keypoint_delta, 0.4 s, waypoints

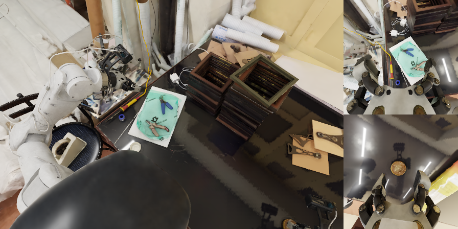R 459 778 -32, 9 96 27, 94 0 -33, 78. L -147 599 502, 64 57 51, 63 -1 -78, 120. Camera 836, 0 87 49, 100 0 0

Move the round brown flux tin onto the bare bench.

R492541501503500497495500501
